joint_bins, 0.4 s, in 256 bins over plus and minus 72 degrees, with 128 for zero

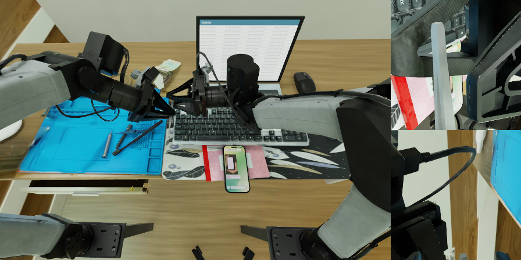R joints 30 114 61 39 -59 80, 343 64 165, 1 99 -12, -2 -12 -99, 37. L joints -17 94 69 -43 51 -27, 299 72 166, 0 -81 -58, -1 -58 81, 9. Camera 56 -5 551, 45 2 -89, 2 -100 -1

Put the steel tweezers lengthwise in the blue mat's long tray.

117 116 117 118 122 118 99 141 130 142 98 128 155 0
